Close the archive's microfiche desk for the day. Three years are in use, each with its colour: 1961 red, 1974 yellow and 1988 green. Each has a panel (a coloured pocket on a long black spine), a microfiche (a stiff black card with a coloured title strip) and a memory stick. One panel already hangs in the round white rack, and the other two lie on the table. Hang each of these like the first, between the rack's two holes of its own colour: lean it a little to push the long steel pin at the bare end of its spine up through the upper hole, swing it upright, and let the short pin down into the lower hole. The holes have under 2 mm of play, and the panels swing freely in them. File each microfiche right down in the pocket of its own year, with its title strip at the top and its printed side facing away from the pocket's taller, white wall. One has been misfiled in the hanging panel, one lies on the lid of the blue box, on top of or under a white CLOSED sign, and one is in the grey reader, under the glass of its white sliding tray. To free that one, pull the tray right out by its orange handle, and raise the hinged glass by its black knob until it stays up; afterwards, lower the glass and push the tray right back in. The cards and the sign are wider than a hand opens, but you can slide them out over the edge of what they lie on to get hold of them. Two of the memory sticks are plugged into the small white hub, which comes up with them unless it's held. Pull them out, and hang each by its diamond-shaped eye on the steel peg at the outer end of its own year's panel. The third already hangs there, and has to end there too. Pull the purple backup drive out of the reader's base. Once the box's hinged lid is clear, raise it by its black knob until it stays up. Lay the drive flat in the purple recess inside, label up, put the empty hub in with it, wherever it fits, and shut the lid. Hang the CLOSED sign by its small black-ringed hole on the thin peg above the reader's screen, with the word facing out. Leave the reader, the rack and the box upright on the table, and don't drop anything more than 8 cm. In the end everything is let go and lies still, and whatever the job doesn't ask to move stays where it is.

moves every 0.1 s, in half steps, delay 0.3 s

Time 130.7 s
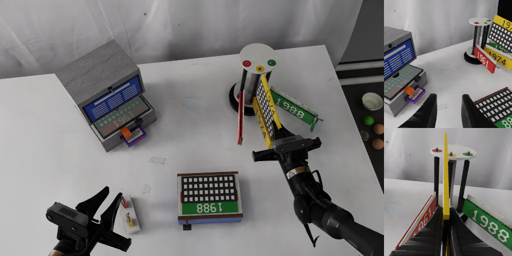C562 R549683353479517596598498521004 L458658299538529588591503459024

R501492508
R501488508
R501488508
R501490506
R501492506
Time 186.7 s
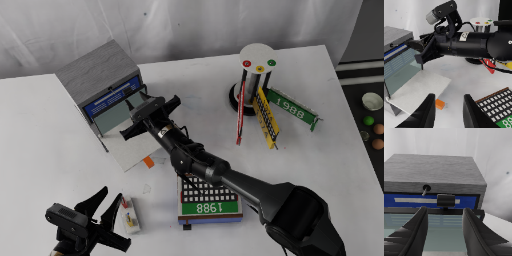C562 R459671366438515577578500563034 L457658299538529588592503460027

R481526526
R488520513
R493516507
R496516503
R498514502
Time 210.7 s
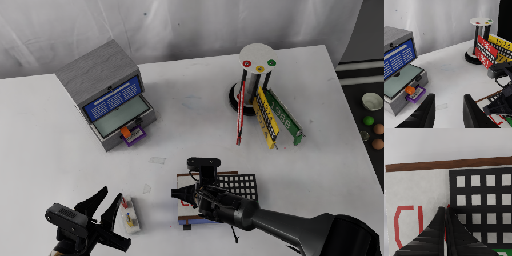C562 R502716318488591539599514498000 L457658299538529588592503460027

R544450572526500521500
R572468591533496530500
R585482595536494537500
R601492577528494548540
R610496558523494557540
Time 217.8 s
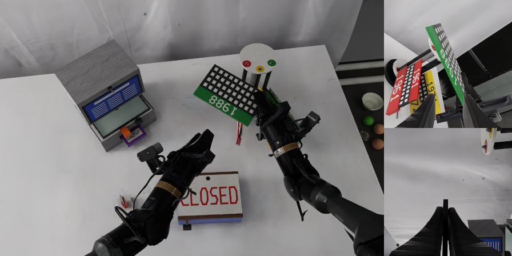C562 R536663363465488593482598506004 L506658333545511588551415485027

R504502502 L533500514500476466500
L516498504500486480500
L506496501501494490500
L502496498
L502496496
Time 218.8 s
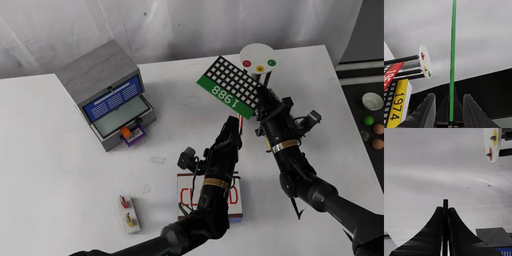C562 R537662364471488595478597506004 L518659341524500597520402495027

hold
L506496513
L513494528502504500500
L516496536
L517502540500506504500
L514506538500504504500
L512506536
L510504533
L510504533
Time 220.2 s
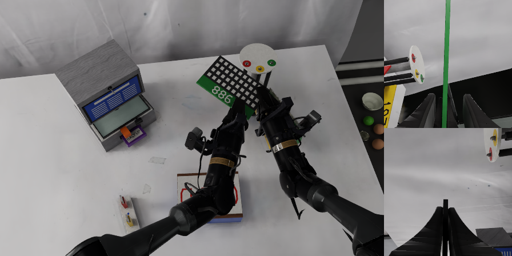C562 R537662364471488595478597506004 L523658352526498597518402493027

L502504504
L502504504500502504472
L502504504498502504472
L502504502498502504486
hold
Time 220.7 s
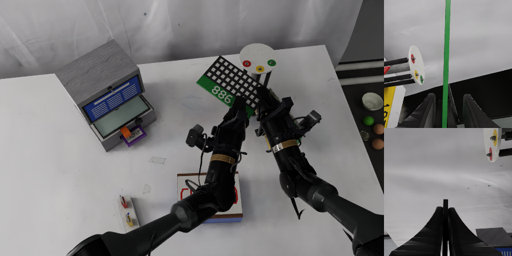C562 R537662364471488595478597506004 L523658353526498597519402493020

hold
R496502500
hold
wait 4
R498500500502498500523
R498500500502498500523
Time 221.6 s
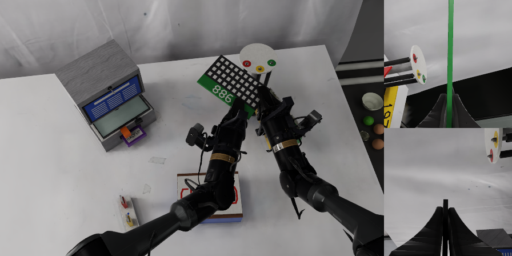C562 R538662365472487595478597506004 L523659354527500596521402494004

R498500500502498498516
L496496502
R506502503 L494494501
R506504503 L496494502
R504504500 L496496502
R504504500 L496496502
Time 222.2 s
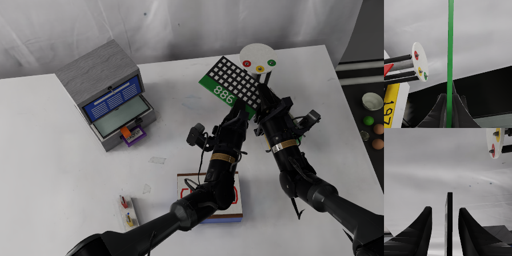C562 R537661364470487594477597506026 L524659354528501596521402495004

R504504500 L496496500
R504504500
R504504500
hold
hold
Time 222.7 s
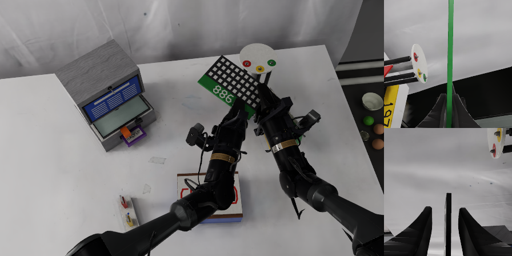C562 R537661364470486594478597507026 L524659354527500596521402494004

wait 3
R504502486
R509504473
R513504461
R513496457
R511492457502500500500
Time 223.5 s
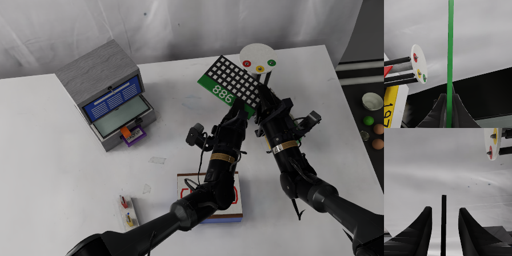C562 R537663363470488595478597506026 L523659354527500596521402494004

R511492457502500498500
R515492458503502492500
R519494460502504486500
R531492461501508460500
R543492463500510436500
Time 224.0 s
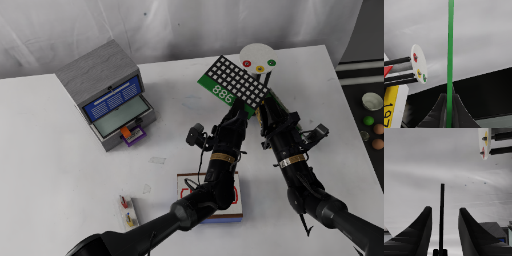C562 R541663355470488595481598506026 L523659354527500596521402494004

R551494460500512413500
R555494458500512403500
R554496452498508399500 L506502503508504517497
R554496450498506401500 L509500505516506534497
R555494446498504401500 L515500506527510562497
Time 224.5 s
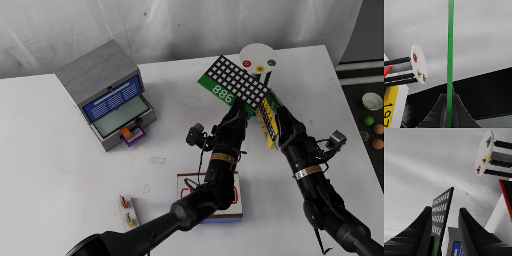C562 R548660347472496596518598510026 L523659354527500596521402494004

R553490444500502401500 L521504511536512583497
R554488440500500401500 L525510509541512596497
R554488438498500403500 L527516509544514600497
R554488436497500409500 L527520507546512600497
R552488438496500415500 L527524507547512598497
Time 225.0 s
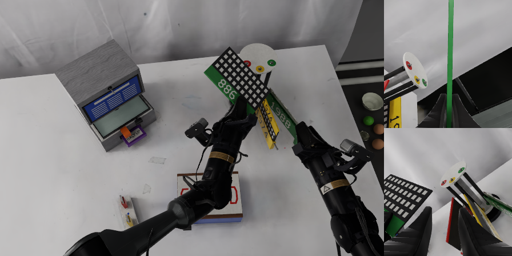C562 R560659336479513597577563508026 L525657354533494594548415478004

R542490449496500435500 L526524505548510599497
R531490459496498451500 L524524503548510599497
R517492476497498473500 L522524503551510597497
R506494487497498492500 L522526501553510595497
R499492494 L518526500555508591497
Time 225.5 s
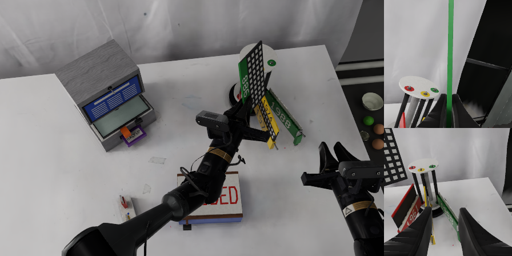C562 R570657324490523597599509508026 L530657355547490588583473452004

R497492496 L518528500557508592497
R497490496 L514528500556508585497
R498490496 L512528499553508579497
R498492496 L508526499541506561497
R498496498 L506526501529504546497
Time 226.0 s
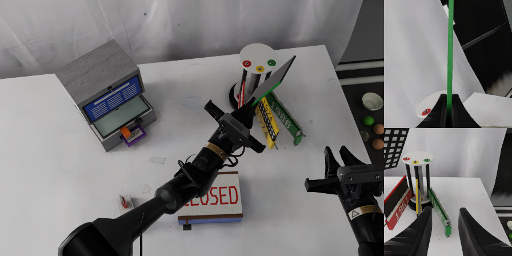C562 R572657323492525596600500509026 L533659354561490579573546449004

L503522504515502528497
L499518506504500515497
L497516508499498506497
L497514508
L497512508
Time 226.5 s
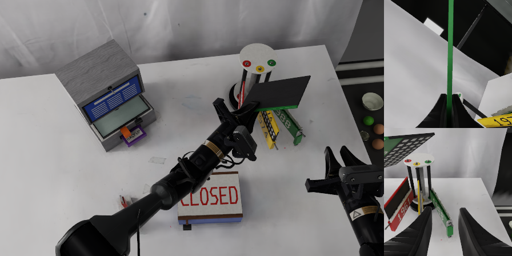C562 R571656322491525596600501509026 L535661353568493573549579462004

L497512508
L497512508
L497510506
L498506504
hold
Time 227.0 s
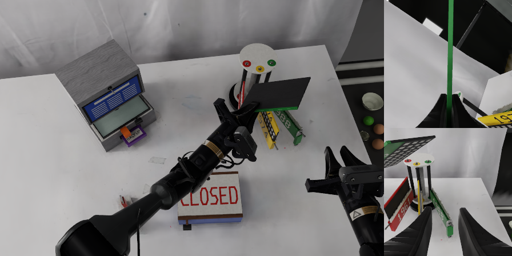C562 R571656322491525596600501509026 L535661353568494573547580463004

hold
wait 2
R493494505498494482506
R489490511497486461506
R479486520496474433500
R475488527492466412500
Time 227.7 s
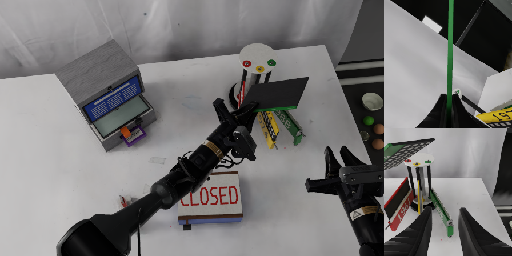C562 R571656322491525596600502509026 L534662353567495574547580462004

R468488528494458403500
R466488530494456401500
R466490528496452401500
R464490528496452403500
R464490528500450401500
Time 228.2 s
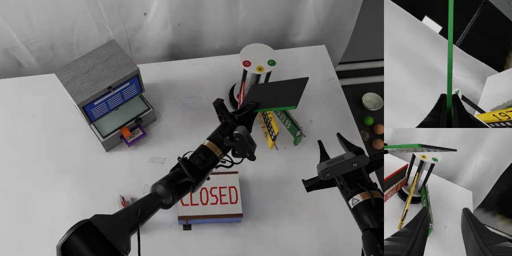C562 R567651326486532594585455528031 L534662353567495574547580462004

R462490528499448405500
R466490528503446406500
R466490528503444406500
R465492526505446412500
R463492524504448418500
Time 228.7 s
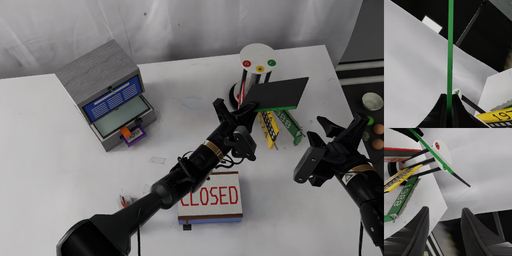C562 R560646331480543588526416547031 L534662353567495574547580462004

R472498519504458436500
R482502514502468450500
R491506509502482470500
R495508505500492484500
R498510504497498494500
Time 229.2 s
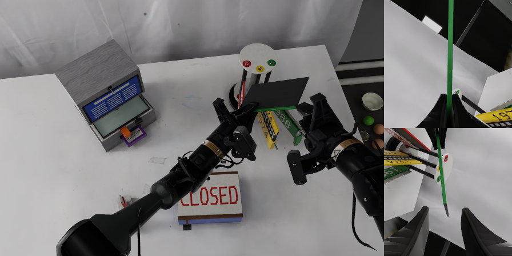C562 R553643336477551582463417541031 L534662353567495574547580462004

R500510504
R500510504
R500510504
R500508504
R500504502
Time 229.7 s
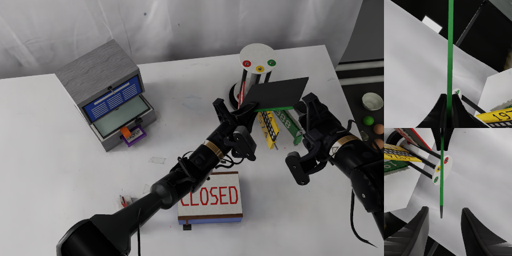C562 R552643337477553582454420538031 L534662353567495574547580462004

hold
hold
hold
R494512517502502498500
R488526533
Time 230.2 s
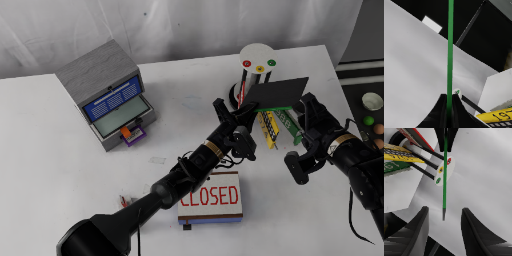C562 R552644337477554581453421539031 L534662353567495574547580462004

R484532546504504498500
R486534551
R489526543
R492518533
R496508518
R497504508
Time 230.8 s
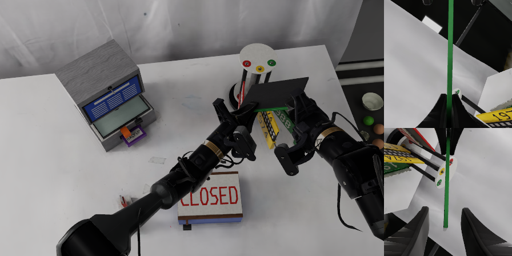C562 R550649344479554582452422540031 L534662353567495574547580462004

R500502504
hold
R500502502502500502469
R500502502502500502469
R500502502502500502483
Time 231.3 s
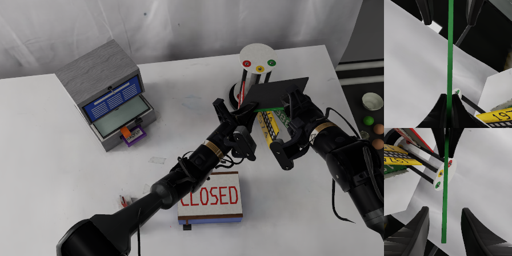C562 R549651347479554582452422539031 L534662353567495574547580462004

hold
hold
hold
hold
hold
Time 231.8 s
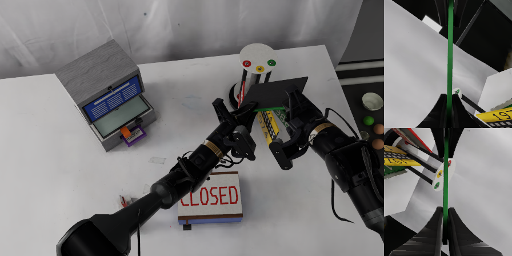C562 R548651347479553582453421539004 L534663354567495574548579462004

hold
hold
L502498500502502500522
L502498500502502500522
L502498500502500500515
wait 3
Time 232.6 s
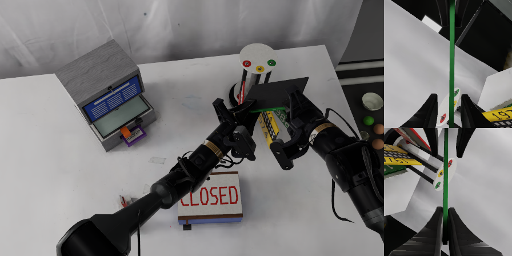C562 R549652347479553582452421539004 L534663353567495574547580462023

hold
hold
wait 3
R507508505492508513497 L491502489
R515518510484516528497 L482504480
R526534517474530549497 L475506473
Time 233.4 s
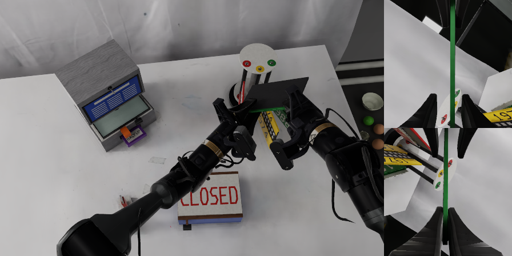C562 R549652347479553582452421539004 L534662354567495574547580463024

R533548524468538563497 L474500469
R537554527463544572497 L474496469
R539558527463546576497 L472494468
R539560525462548578497 L471496470498500500500
R539562525462548578497 L469496470
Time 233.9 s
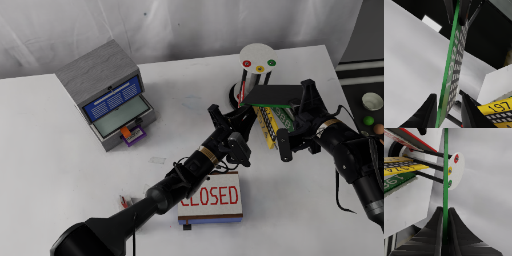C562 R553655350478557579482418554004 L531664350567495574547580462024

R538560523462546578497 L460496467490500499500
R538556523464546580497 L448498463482498498500
R538554521466546581497 L417496452466494494500
R540554519466548581497 L394498443452490494500
R536550520468544579497 L377498433445486489500
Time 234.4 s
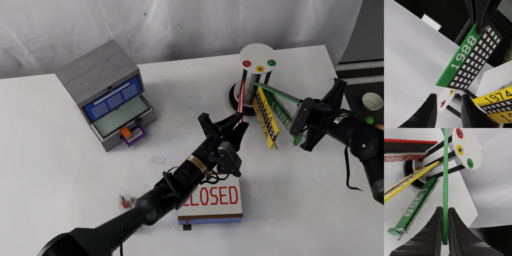C562 R562665356472561574543439567004 L525663344567497574548579461024

R530544520471540577497 L372498428443482485500
R513544522477530560497 L370504424446480481500
R501546524481520544497 L368508422448476480500
R491550523485510522497 L384512427456478479500
R489552523487504508497 L399512435462480479500
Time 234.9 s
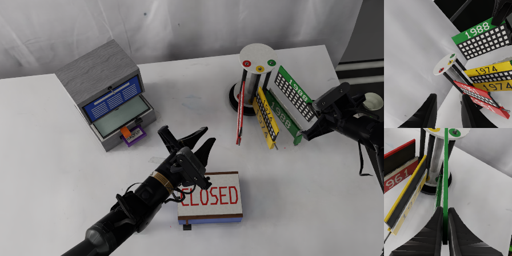C562 R570673361464559573584486553004 L503659331561514578557560445024

R492538515492502503497 L383514419461472471500
R493522507 L359514400456464462500
R498510502 L363516399461464459500
R498506500 L380518407468464462500
R498506500 L414522431477472471500
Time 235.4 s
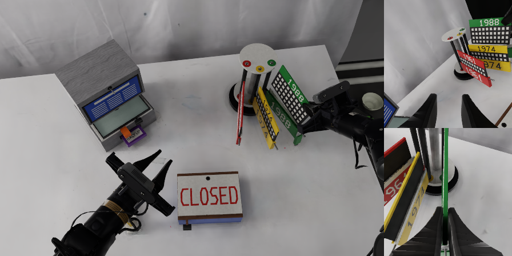C562 R570681365462560570588501547004 L482658318552524582573537443024

R498506500 L438522450484478480500
R498506500 L463516471491488491500
R498506500 L481518488492494499500
R498504500 L491518495496496503500
L492516497496498503500
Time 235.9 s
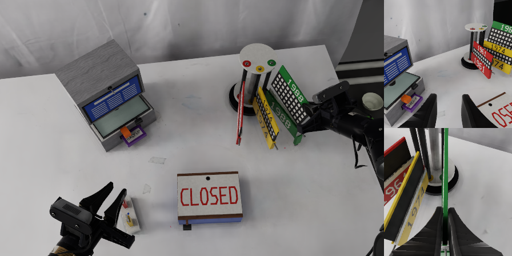C562 R570681365462560570588502547004 L459656300540526588590504457024

L492514497
L494514497
L497512496
L498508498
L498504500
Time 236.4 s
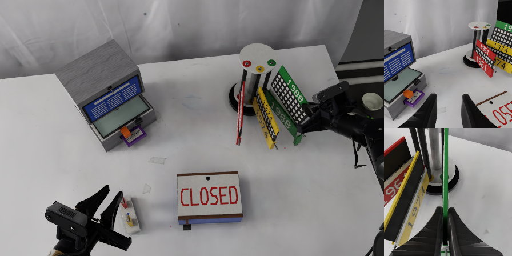C562 R570682365461560570588503547004 L458657300539527588591502459024

hold
hold
hold
hold
hold
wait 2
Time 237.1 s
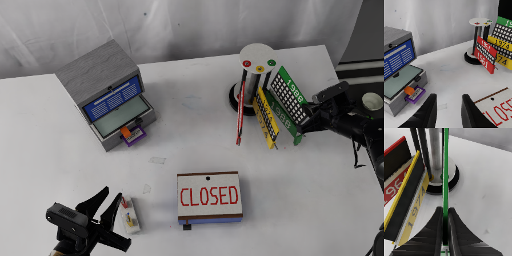C562 R570682365461560570588502547004 L458658299538529588591503459024

hold
R498494500502500498497
R498490500
R498490500
R502490500
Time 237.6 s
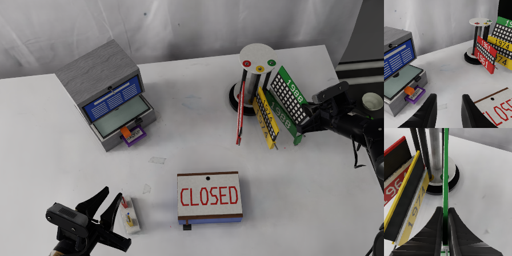C562 R570682365461560570588502547004 L458658299538529588591503459024

R504490500
R504490500
R504490500
R504490500
R504490500
R504492500
R502494500
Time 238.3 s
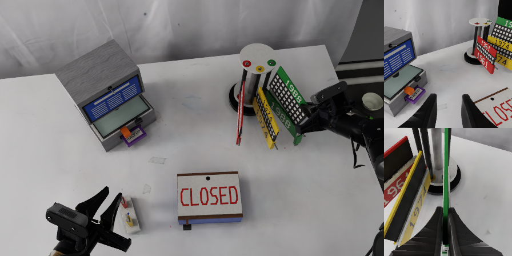C562 R569682365461560570588502547004 L458658299538529588591503459024

R502496502
hold
hold
hold
hold
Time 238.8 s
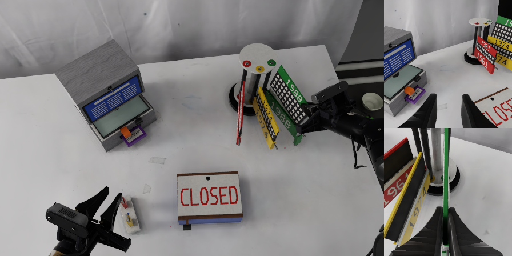C562 R569681365461560570588501547004 L458658299538529588591503459024

hold
R500512500
R500522500
R498522500
R498520498
R498518500
R500516500
R500518500498498502497
R502518500498496502497
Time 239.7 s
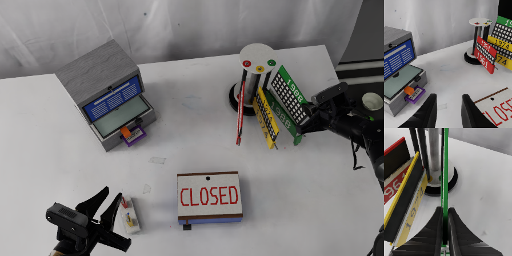C562 R570682365462559571588500547004 L458658299538529588591503459024

R502518500
R502518500498496504497
R502516500498496504497
R502514500498494504497
R500518498496494503497
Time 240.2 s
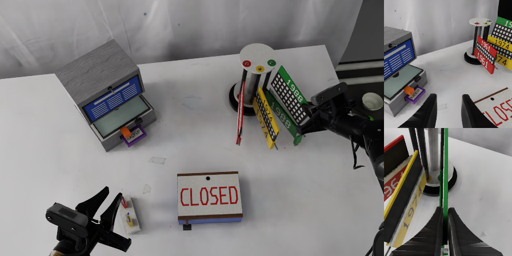C562 R570683366462559571588499548004 L458658299538529588591503459024

R498518498498494504497
R498520496498496504497
R501522494498496504497
R502524486497496506497
R502524482497496506497
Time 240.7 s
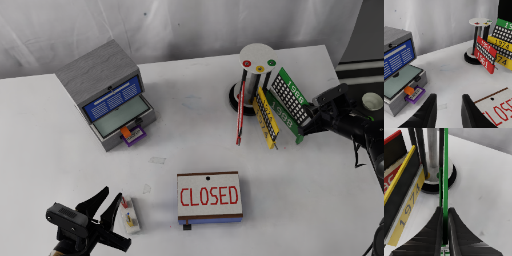C562 R571685366461559571587498549004 L458658299538529588591503459024

R498520484497498506497
R495518487495498505497
R495518487496498503497
R495518489496498503497
R495518489496498503497
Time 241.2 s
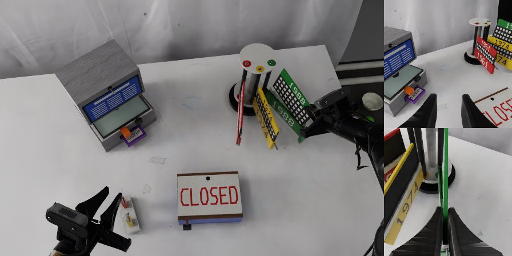C562 R572686366460558571587498550004 L458658299538529588591503459024

R495518489494498503497
R495518489494498503497
R495516491494496501497
R497516492
R499516494
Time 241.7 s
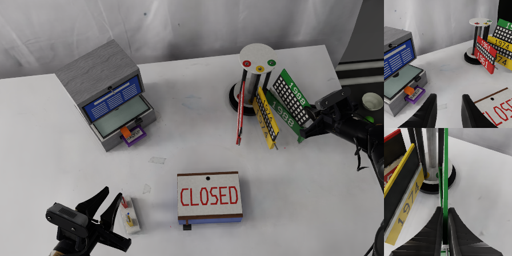C562 R572686365460557572587499550004 L458658299538529588591503459024

R500514496
R502512496
R502512496
R502512498
R500510498
R500508498
R500504500
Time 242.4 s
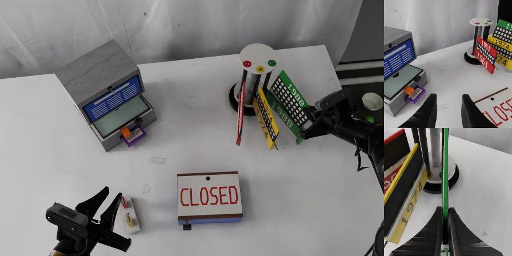C562 R572686365458557571586500551004 L458658299538529588591503459024

hold
hold
hold
hold
hold
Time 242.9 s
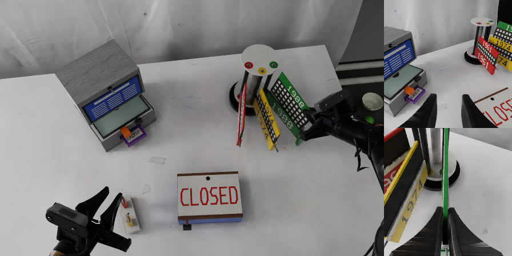C562 R572687364459559570586500551004 L458658299538529588591503459024

hold
R498494502
R498490502498502500497
R496488502498504498497
R496486502
R498486502
R500484502
R500468504504500497497
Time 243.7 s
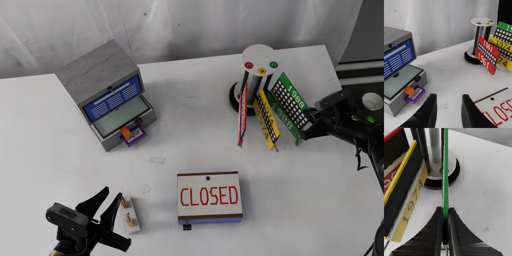C562 R572688364459560569587502550004 L458658299538529588591503459024

R500454504504500497497
R498446504504502497497
R494446503
R492450503506500499497
R491452507510500499497
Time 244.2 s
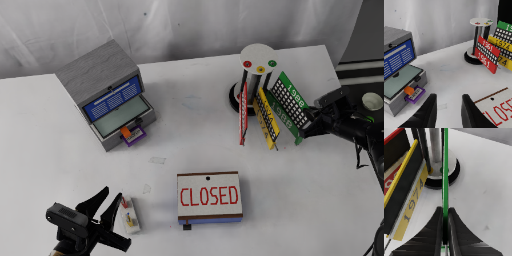C562 R572686364460562568587503549004 L458658299538529588591503459024

R491452507512500499497
R493450509514500500497
R493450509514500500497
R495450509514500500497
R495456509512500499497
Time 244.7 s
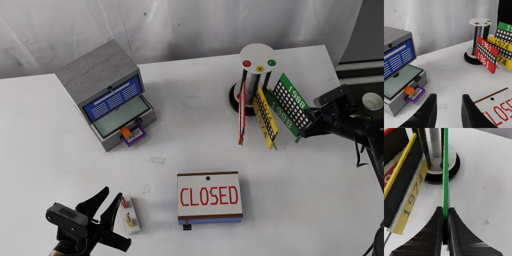C562 R572686363461565566588503548004 L458658299538529588591503459024

R497466508510500501497
R497482506
R498492502
R500496502
hold
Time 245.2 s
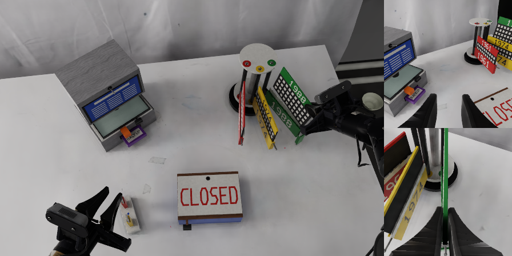C562 R571681364462562569587500549004 L458658299538529588591503459024

hold
hold
hold
hold
hold
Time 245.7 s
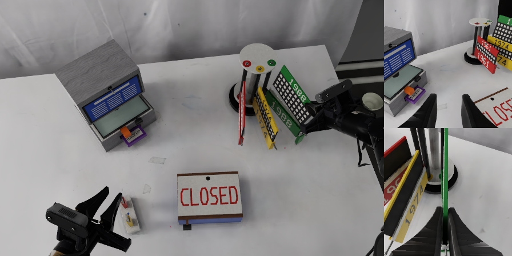C562 R571680364461561569588501548004 L458658299538529588591503459024

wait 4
R498508502
R497516506502498502497
R497522506
R497530506
R498528502
R502522502
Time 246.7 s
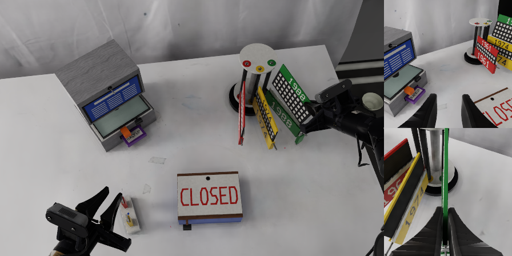C562 R570680365460559570587500550004 L458658299538529588591503459024

R506518501498500500497
R508520503
R508520503496498500497
R510520501
R512518501496498500497
